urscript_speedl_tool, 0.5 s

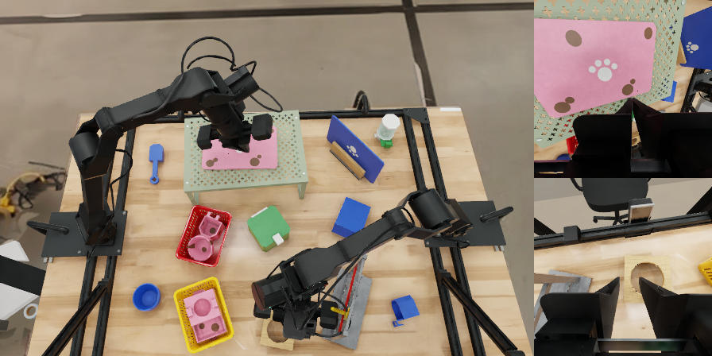R 47 964 62, -7 87 -49, -99 1 15, 27. L -65 828 470, 35 93 -11, 93 -36 -5, 0. Camera 1020, -1 90 43, 100 2 0

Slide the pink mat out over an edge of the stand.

speedl(in_tool([0.000, 0.000, 0.000, 0.00, 0.00, 0.00]), a=5) # right
rq_move(164) # right
speedl(in_tool([0.204, -0.088, 0.002, -0.06, -0.02, -0.47]), a=5) # left
rq_move(255) # left
